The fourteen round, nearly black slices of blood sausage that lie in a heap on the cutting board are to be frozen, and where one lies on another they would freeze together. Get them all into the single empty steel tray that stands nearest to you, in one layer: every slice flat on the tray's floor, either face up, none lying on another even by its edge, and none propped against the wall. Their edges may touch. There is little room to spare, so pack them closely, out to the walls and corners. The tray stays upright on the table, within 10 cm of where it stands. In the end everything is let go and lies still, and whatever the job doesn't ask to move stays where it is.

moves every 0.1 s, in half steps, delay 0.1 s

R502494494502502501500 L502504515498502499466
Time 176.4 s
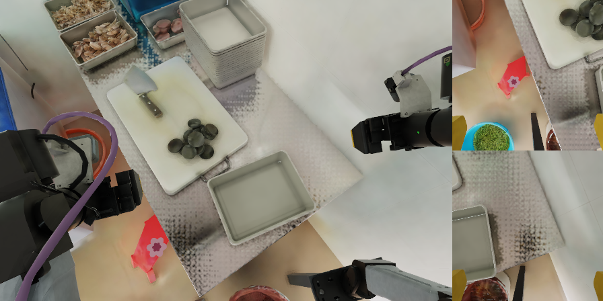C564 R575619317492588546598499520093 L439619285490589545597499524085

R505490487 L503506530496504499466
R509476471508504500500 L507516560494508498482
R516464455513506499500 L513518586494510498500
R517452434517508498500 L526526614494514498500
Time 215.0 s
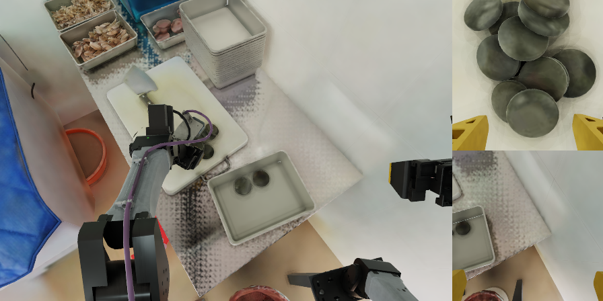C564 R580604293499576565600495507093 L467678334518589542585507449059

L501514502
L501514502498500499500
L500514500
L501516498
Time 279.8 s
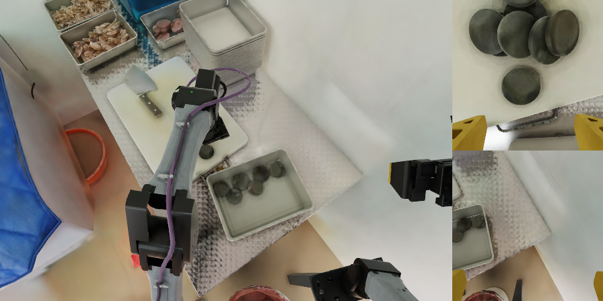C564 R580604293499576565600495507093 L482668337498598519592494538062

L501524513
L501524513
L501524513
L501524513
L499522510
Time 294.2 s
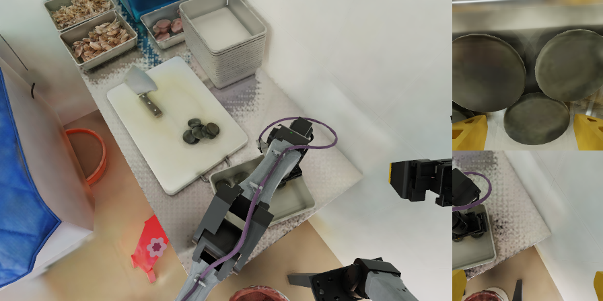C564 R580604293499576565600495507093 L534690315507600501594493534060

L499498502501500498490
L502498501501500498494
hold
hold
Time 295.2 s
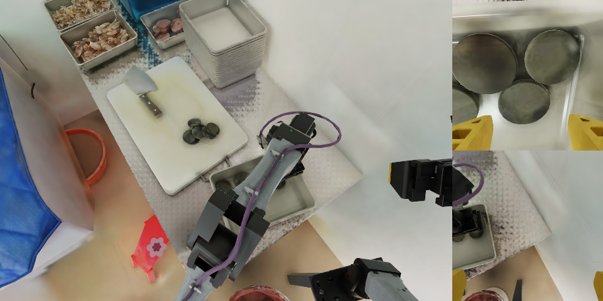C564 R580604293499576565600495507093 L535677317514598511593483533052

L495380519528506487509
L470438544523514506500
L446482571524524521496
L414500602527534538500
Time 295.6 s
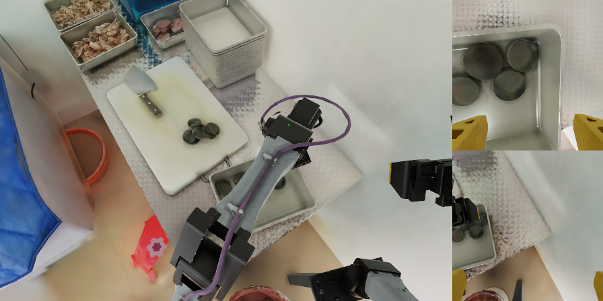C564 R580604293499576565600495507093 L532663323518595524594476524059

L391516618530540553500
L373526622525546564500
L365526616521550570500
L363518605516550572500
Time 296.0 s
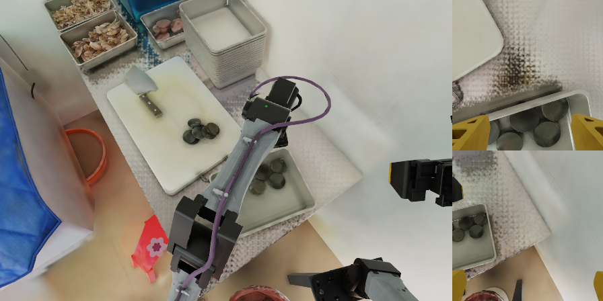C564 R580604293499576565600495507093 L514664341501593536600498504057

L362512594512548573500
L374510579507542570500
L385510567502538565500
L404516551496532557500
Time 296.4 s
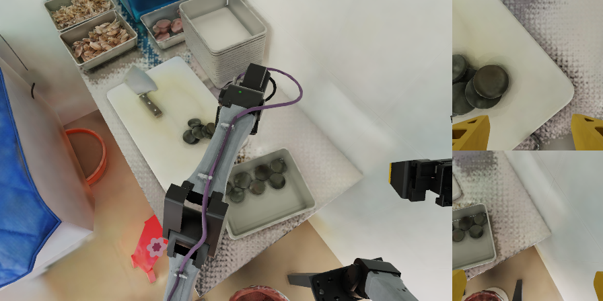C564 R580604293499576565600495507093 L497663351484589542597523488057

L421520543494526548500
L445530527490518537500
L465538516489512526500
L481534510491508518500
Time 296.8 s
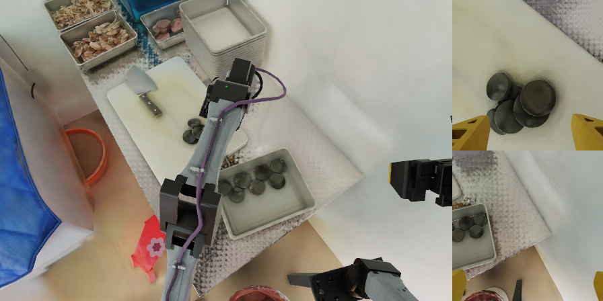C564 R580604293499576565600495507093 L488665356474587542590538477057

L488526507494504515500
L488520507497502512500
L488518507497500510500
L490520508497500510500
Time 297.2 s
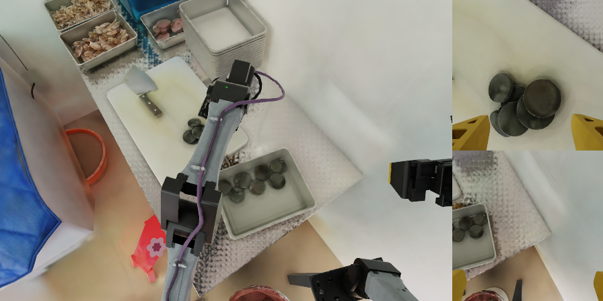C564 R580604293499576565600495507093 L488666356473587542588540475057

L490520508497498510500
L492518506498498508500
L495512505
L498502501
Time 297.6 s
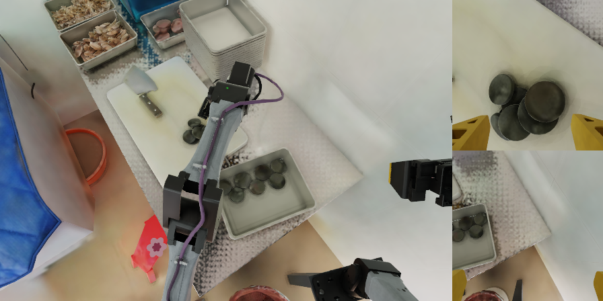C564 R580604293499576565600495507093 L487669357470586540587542475057

L499496502
L500496500
hold
hold
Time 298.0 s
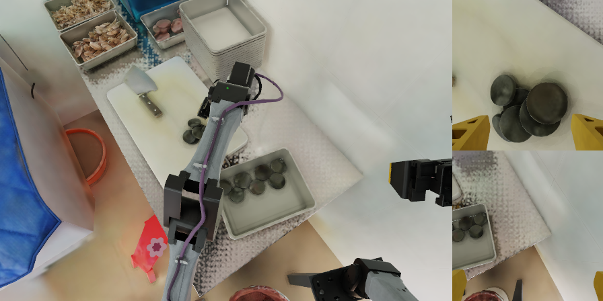C564 R580604293499576565600495507093 L486668357469586541587543475057

hold
L499514498496500499500
L497526497494498500500
L495542497489498501500
L493556496487498501500
L493552496489498501500
L493540496492498500500
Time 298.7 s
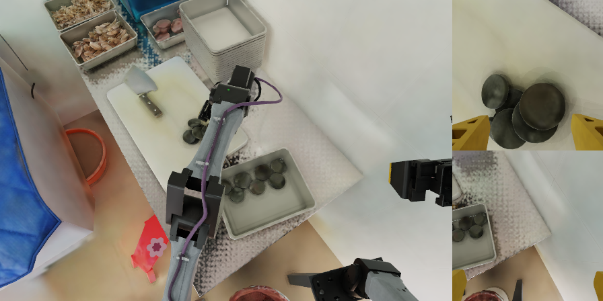C564 R580604293499576565600495507093 L486674357468587537586543473057

L495524497
L497518495
L497516495
L497516495
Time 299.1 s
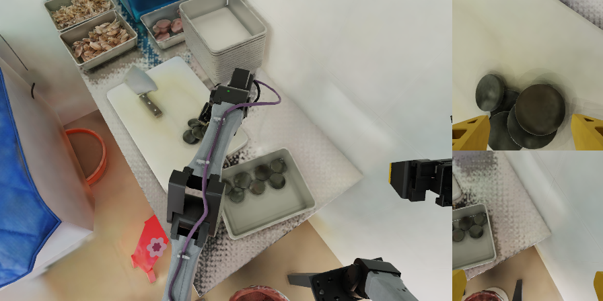C564 R580604293499576565600495507093 L486675357468588536586543473057

L497516495
L497516495
L497524495494498500500
L499528496494500500500
L499528496494500500500
L501522496
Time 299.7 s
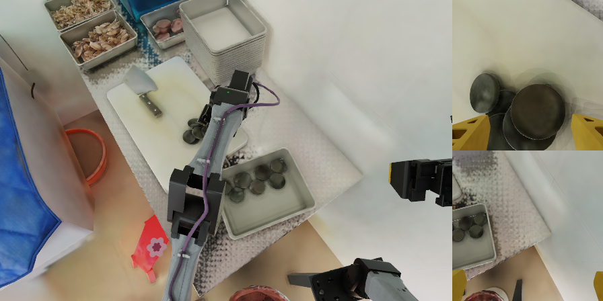C564 R580604293499576565600495507093 L485679356467588534586543472057

L501518498
L501520498496500499500
L502518501
L502518501
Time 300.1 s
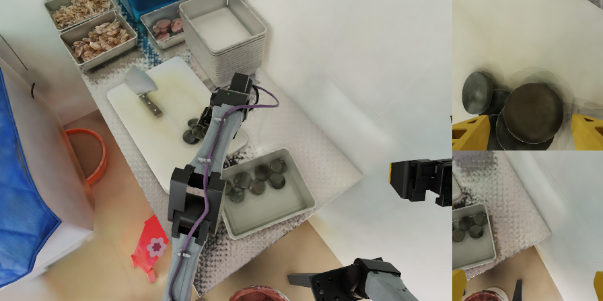C564 R580604293499576565600495507093 L485681355467589532586543472057

L502514501498500499500
L501512502
L503508505
L503504505
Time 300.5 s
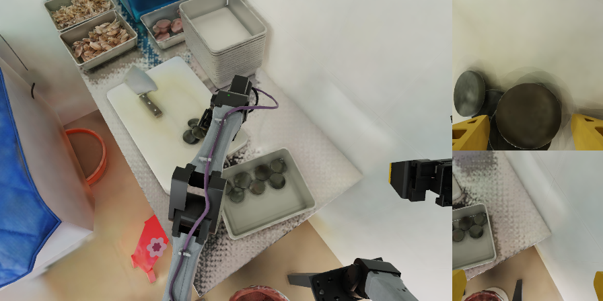C564 R580604293499576565600495507093 L485682355466589530586543471057

L503504505
L502504507
L503504505
L503504505
L503504505
L503504505
L503504505
L503502505
L503502505
L503502505
L503502505
L503502505
L503502505
L501502504
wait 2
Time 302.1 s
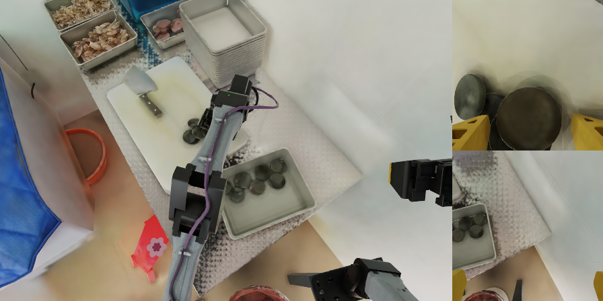C564 R580604293499576565600495507093 L485682356466589531586543471057

hold
L501502498498500499494
L501502498498500499494
hold
L499500496
